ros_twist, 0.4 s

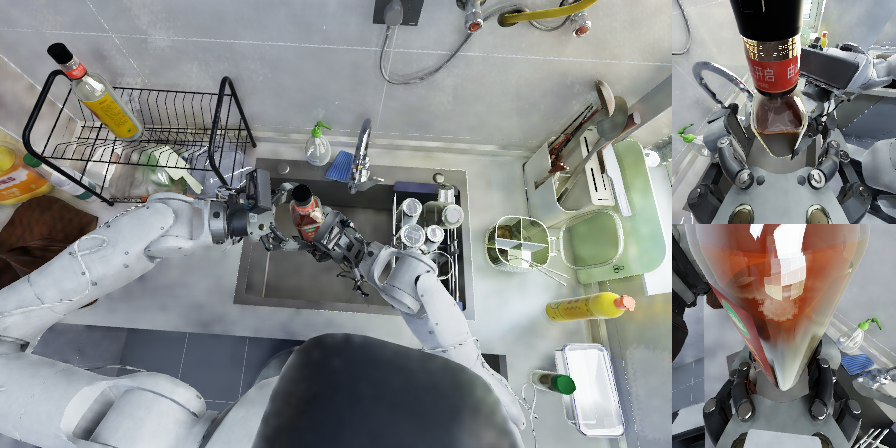R 386 166 250, 26 95 -14, 97 -26 0, 70. L 377 150 321, 40 -89 -20, -91 -41 0, 103. Camera 185 38 931, 31 9 -95, 28 -96 0

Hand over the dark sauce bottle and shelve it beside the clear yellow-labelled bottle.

right_twist: {linear: {x: -0.006, y: 0.013, z: 0.001}, angular: {x: 0.00, y: 0.00, z: 0.00}}
right_gripper: {position: 0.030}
left_twist: {linear: {x: 0.003, y: -0.006, z: 0.003}, angular: {x: 0.00, y: 0.00, z: 0.00}}
left_gripper: {position: 0.104}
